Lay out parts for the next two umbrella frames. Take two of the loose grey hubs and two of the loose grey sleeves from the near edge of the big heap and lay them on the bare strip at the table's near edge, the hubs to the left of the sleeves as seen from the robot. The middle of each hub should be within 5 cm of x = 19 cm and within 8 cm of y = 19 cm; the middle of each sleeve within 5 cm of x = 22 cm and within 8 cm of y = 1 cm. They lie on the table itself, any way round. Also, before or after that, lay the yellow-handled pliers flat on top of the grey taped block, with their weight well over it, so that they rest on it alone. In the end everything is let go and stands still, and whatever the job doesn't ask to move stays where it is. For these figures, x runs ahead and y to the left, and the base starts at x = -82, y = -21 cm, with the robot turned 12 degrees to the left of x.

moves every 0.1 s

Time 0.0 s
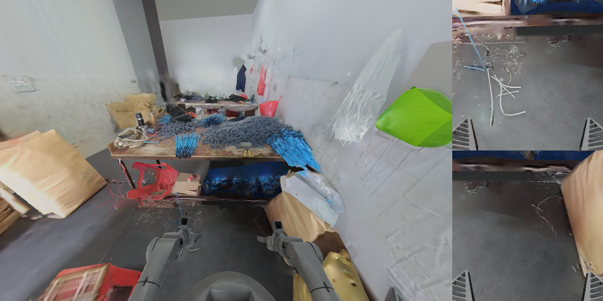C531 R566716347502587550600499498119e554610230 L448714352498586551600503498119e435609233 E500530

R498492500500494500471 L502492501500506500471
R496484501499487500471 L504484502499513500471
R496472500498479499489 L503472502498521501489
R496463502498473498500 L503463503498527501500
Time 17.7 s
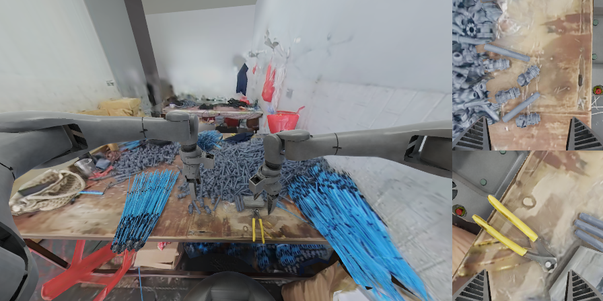C531 R545639349500600500441500581082e614541303 L466626360500600500498500400089e408519310 E500530

R494518495500466500495
R495522492500466500500
R494523490500465500496e496491505
R494524488499465500500e492489508
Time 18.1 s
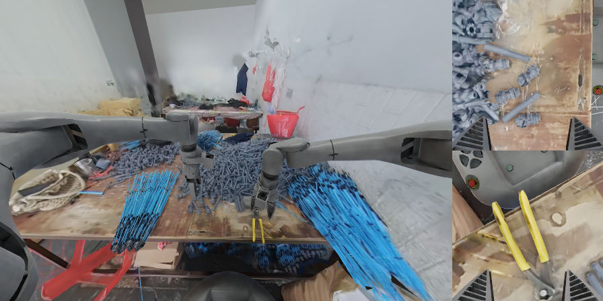C531 R543648345500600500410500543076e614540304 L466626360500600500498500400089e408519310 E500530

R492517496501465500495
R493520493500465500500
R495514493499480500500
R499506493499494500500
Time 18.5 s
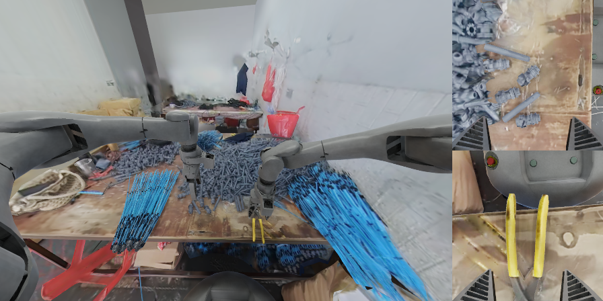C531 R541654344500600501400500509072e611539307 L466626360500600500498500400089e408519310 E500530

R500502497
R500502497e499496501
R500502498
hold
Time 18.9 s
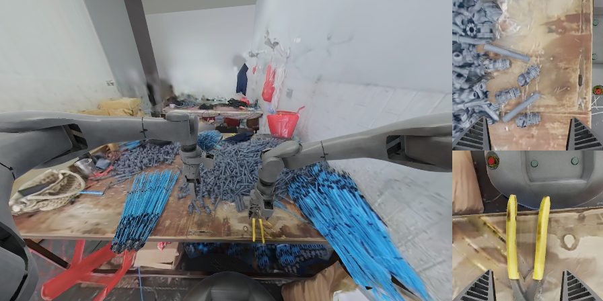C531 R541654344500600501400500508072e611539307 L466626360500600500498500400089e408519310 E500530

hold
hold
R501509498
R503518497
R503521498
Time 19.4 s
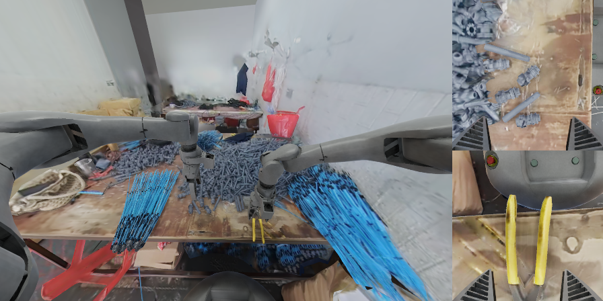C531 R542658343499600501400499508072e611540307 L466626360500600500498500400089e408519310 E500530

R502520498
R501516499
R501512499e495499503
R501506499500501499460e496495503
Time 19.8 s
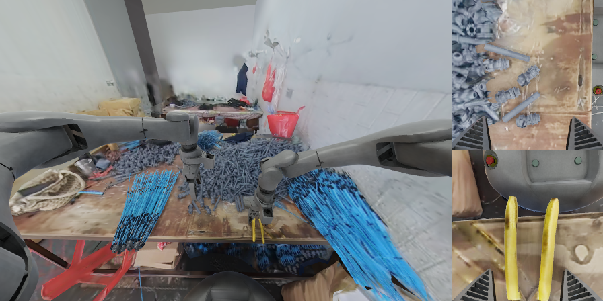C531 R542664342500600500400500508061e609542307 L466626360500600500498500400089e408519310 E500530

R499500502501501499460
R500499501501500500460
R501500500500499500460
R501500501500500500460
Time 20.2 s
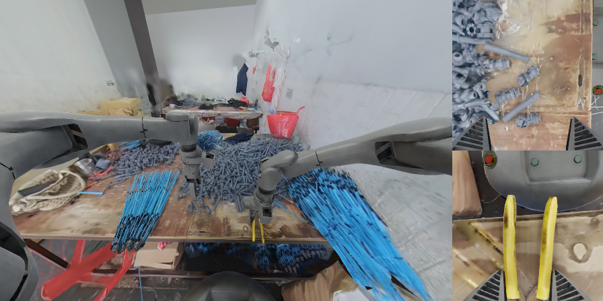C531 R542664343500600500400500508048e609542308 L466626360500600500498500400089e408519310 E500530

R501500501500500500460
hold
hold
R500485500
R500470500
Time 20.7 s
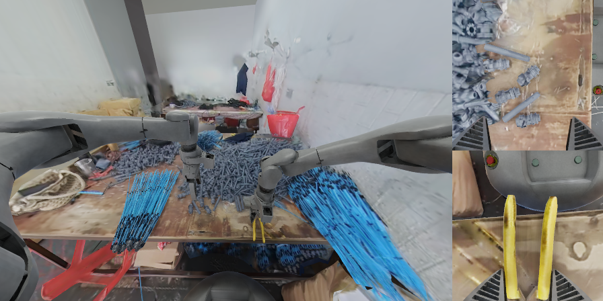C531 R542662343500600500400500508048e609541308 L466626360500600500498500400089e408519310 E500530

R499463503501511500490
R499463507501522500490
R500472516501530500490
R499481524501533500490e495488504
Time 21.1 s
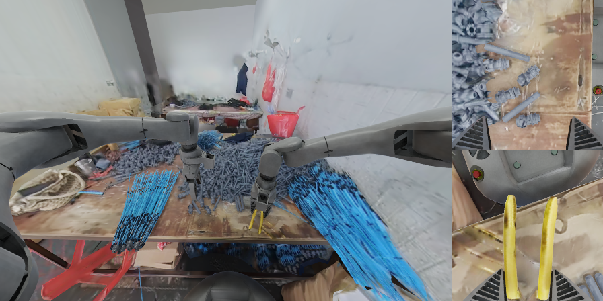C531 R542649345500600500406500535048e612536306 L466626360500600500498500400089e408519310 E500530

R499492528500534500490e489492508
R499497533501534500490
R498500532501534500490
R498504528500534499490
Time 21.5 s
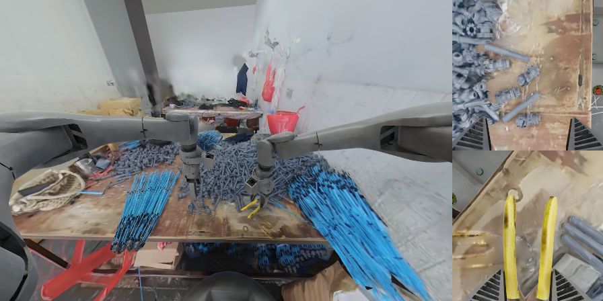C531 R541647359500600500440500580048e606536311 L466626360500600500498500400089e408519310 E500530

R497505527500534499490
R497505527500534500490
R498505526500534500490
R498506526500534500490e473513511
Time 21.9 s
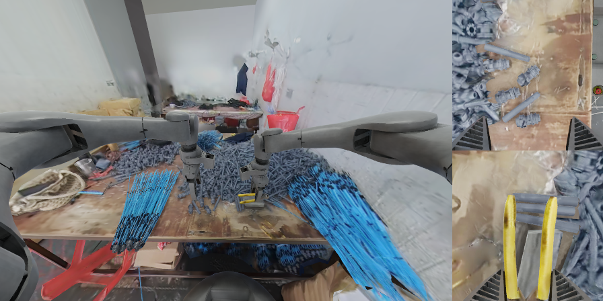C531 R541648371500600500485500599048e598541315 L466626360500600500498500400089e408519310 E500530

R498505513500519500490e483507507
R499501504500505500490
R497500499
R498500499
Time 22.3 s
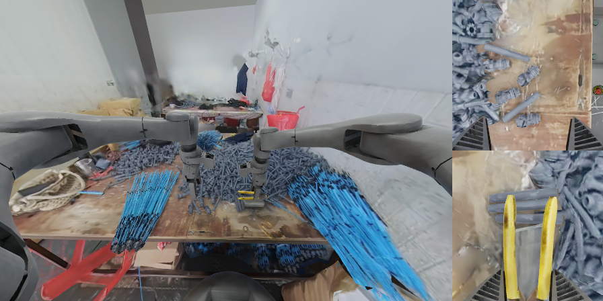C531 R541649373501600501496499600048e594542316 L466626360500600500498500400089e408519310 E500530

R497500498
R497500498
R498500498
hold
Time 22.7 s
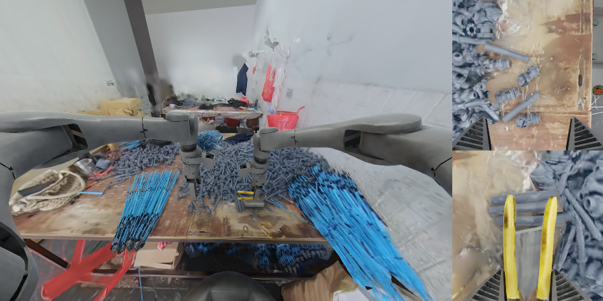C531 R540649373500600500496500600048e594543316 L466626360500600500498500400089e408519310 E500530

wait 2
R500507500
R501514500
R500514500
R500511501
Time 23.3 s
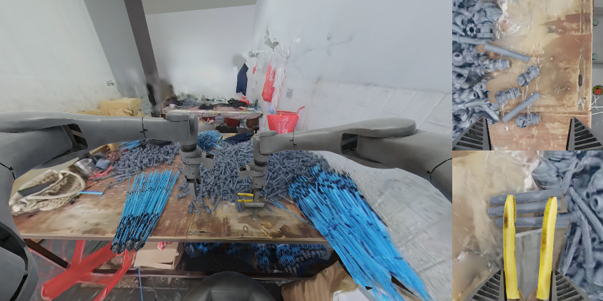C531 R540653372500600499497501600048e594545316 L466626360500600500498500400089e408519310 E500530

R501506502
R501503502
R501501502501499499515
R501500502501499499515
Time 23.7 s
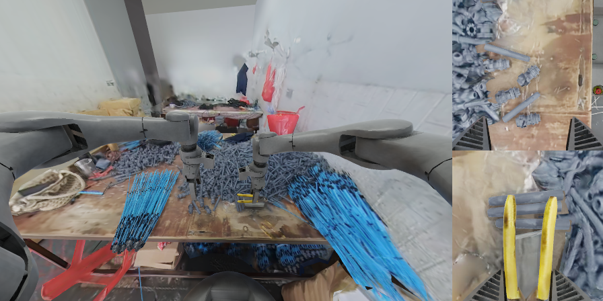C531 R540654372500600499496501600048e593546316 L466626360500600500498500400089e408519310 E500530

R502500502501500499514
R503501502
hold
hold
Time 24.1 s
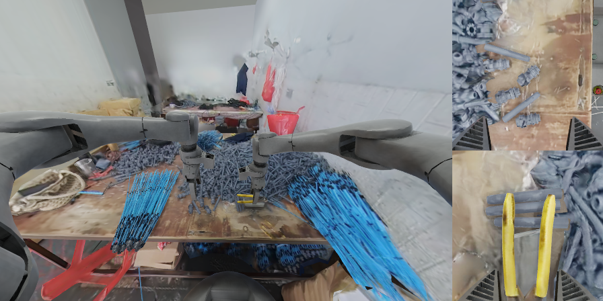C531 R540654373501600500496500600060e593545316 L466626360500600500498500400089e408520310 E500530

hold
hold
R500481500 L499514498500513500484
R500463499 L499528497500526500484
R511453495 L499535496500532500477
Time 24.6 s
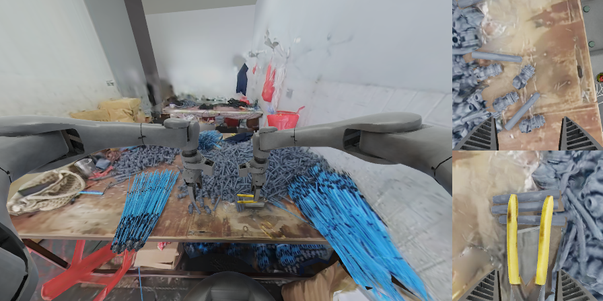C531 R541646372501600500496500600060e596540316 L466633359500600501474501403066e407521309 E500530

R522451489 L498535497500532500484e499500499
R538464482 L498536496499532500477e503497502
R547476477 L501528502500532499484
R550482475 L500529500500531499485
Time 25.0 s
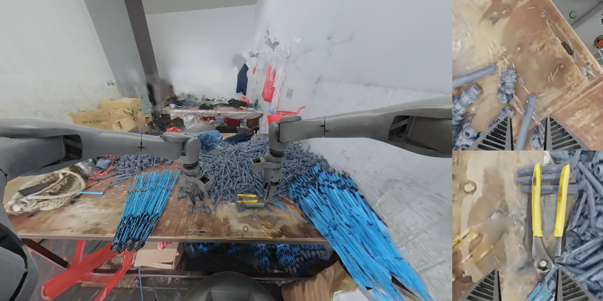C531 R556634364502600500496500600060e610531308 L465648359500600501434500425034e407523310 E500530

R548483476 L500531496500529499492
R542485479 L500519496500517500500e508497506
R535487482 L500506497499505500500e509490505
R518491491e515490481 L503495506
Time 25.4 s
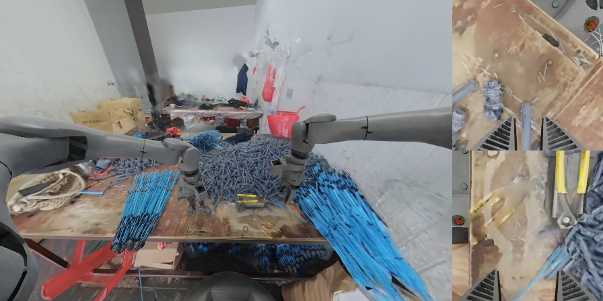C531 R571630356502600500496500600060e622528296 L464655357500600500420500440028e409523311 E500530

R504495498e504491494 L502497503
R498496502
R498498500
R498499499
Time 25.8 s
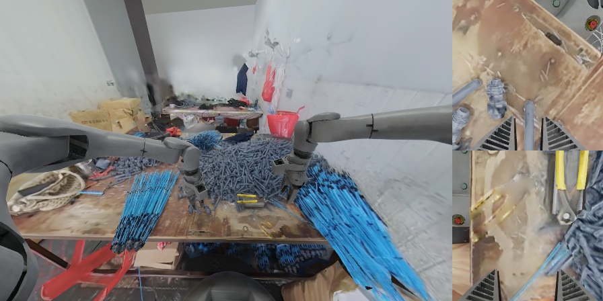C531 R573629355501600501497499600060e623526294 L465654358500600500420500440028e410522312 E500530

R499499499
hold
hold
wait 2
L499509500
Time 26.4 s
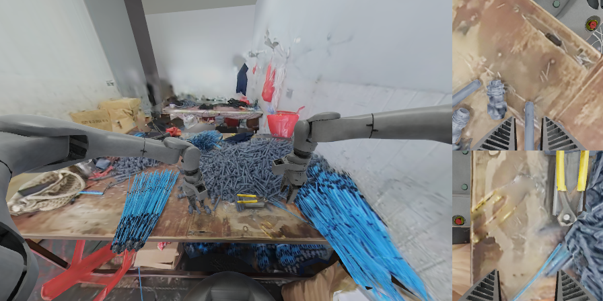C531 R573629355501600500496500600060e623526294 L465655358500600500420501440028e410523312 E500530

L499518500
L499522499
L499520499
L499515499e508501505
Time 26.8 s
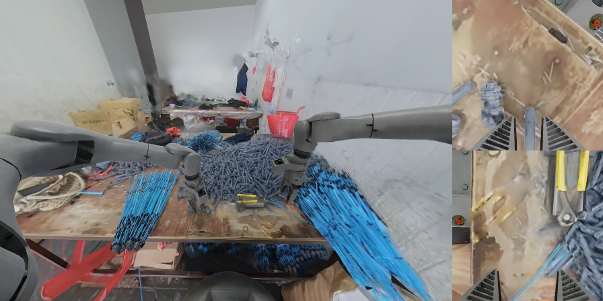C531 R573629355501600500496500600060e623526294 L465663357501600500420500440028e412526313 E500530

L499511499e508498505
L501502503501500500495
L501500502501500500495
L500500501500500500494
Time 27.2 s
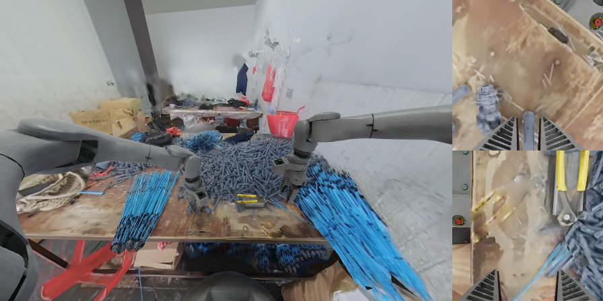C531 R573629355501600500496500600060e623526294 L465664357501600500420501440023e413526314 E500530

L499500501500500500494
L499500501500500500494
L500500500500500500494
L500500500500500500495
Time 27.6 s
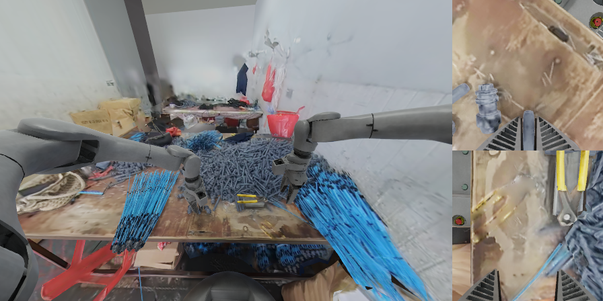C531 R573629355501600500496500600060e623526294 L465664358501600500420501440013e413525314 E500530

L500500500500500500495
L500500500500500500495
L500485500500500500495
L500471499500500500507
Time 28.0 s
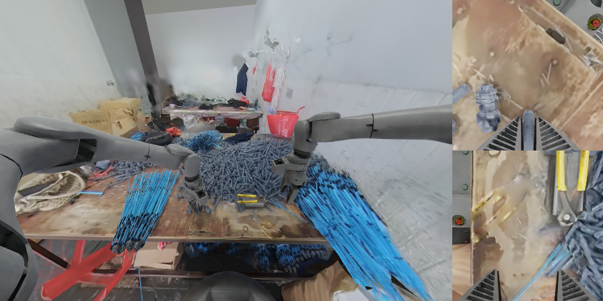C531 R573629355501600500496500600060e623526294 L465661357500600500420500440012e413524314 E500530

L512463494501507500500
L522463488501514500500
L534478480501519500500
L541493475501520500500e522486511
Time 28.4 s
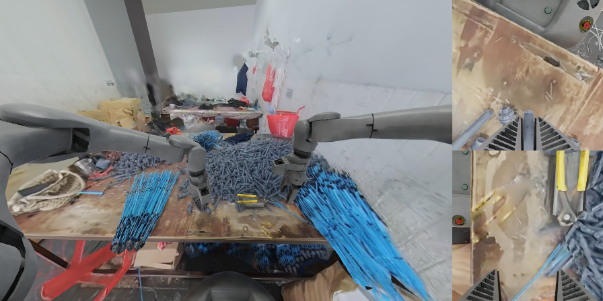C531 R573629355501600500496500600060e623526294 L475651350501600500410501457013e414518314 E500530

L544501470500521500500e529489515
L545500472501521500500
L543505472501520500500
L542509471500520500500
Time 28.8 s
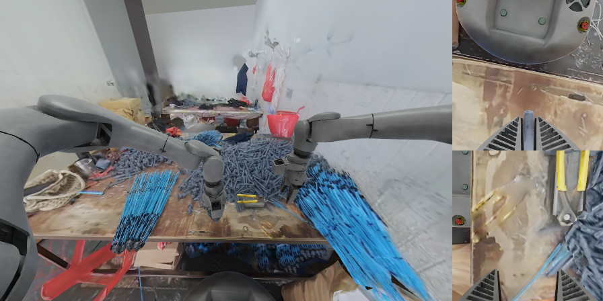C531 R573629355501600500496500600060e623526294 L492652339501600500401501484013e426516319 E500530

L536512474500518500500
L530513478500515500500e533502510
L517508487500508500500e522499506
L505501497
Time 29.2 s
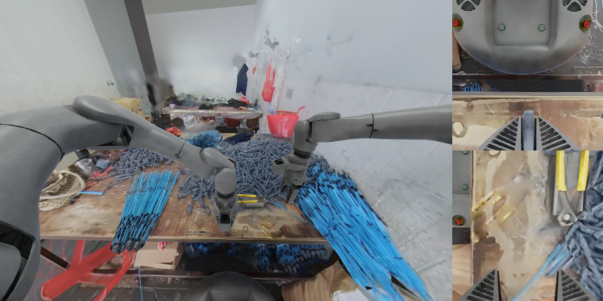C531 R573629355501600500496500600060e623526294 L501656332501600500400501501013e435517322 E500530

hold
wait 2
L500511501
L500522501
L500521500
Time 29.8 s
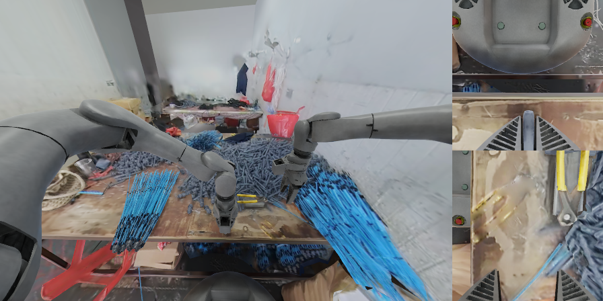C531 R573629355501600500496500600060e623526294 L501661332501600500400501501013e437519323 E500530

L500516499
L500509500
L500503501
L500500502500500500516
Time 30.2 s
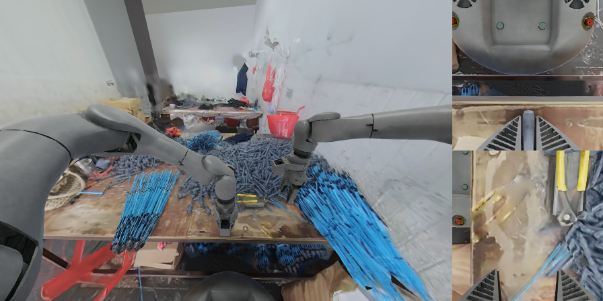C531 R573629355501600500496500600060e623526294 L501664332501600500400501500016e438522324 E500530

L500500501500500500516
L500500500500500500509e504496500
Le504496500
L500499502
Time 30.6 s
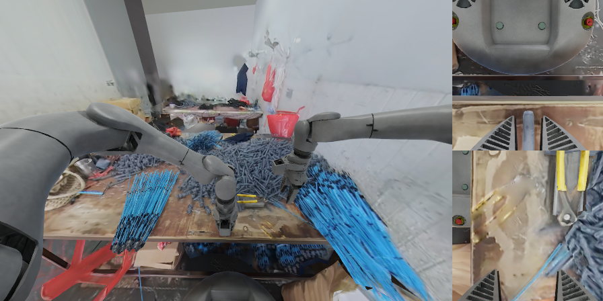C531 R573629355501600500496500600060e623526294 L501664332501600500400501501027e438520323 E500530

L500500501
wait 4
L499482500
L499465501
L493464517501505500500
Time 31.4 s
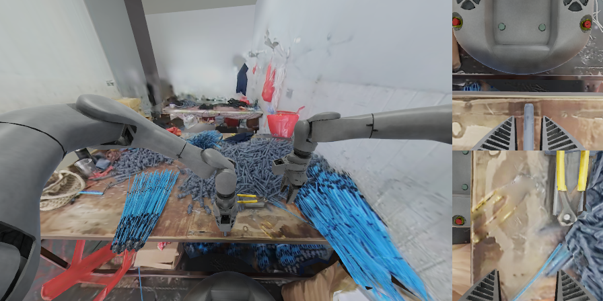C531 R573629355501600500496500600060e623526294 L501656333501600500400501501027e437516323 E500530

L485472530500511500500
L480487541500512500500
L479500546501512500500
L478506543500511501506
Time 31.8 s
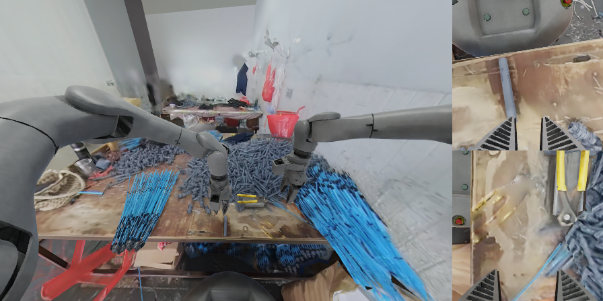C531 R573629355501600500496500600060e623526294 L495651348501600501401501515027e435512322 E500530

L478508539499511501506
L482507533500510500500
L485506527500508500500
L492504513499505501500
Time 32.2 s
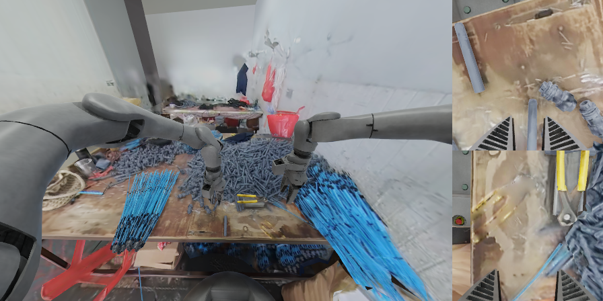C531 R573629355501600500496500600060e623526294 L487654364501600501404501528032e440516323 E500530

L497502501
L500500497
L500500498
L500500498
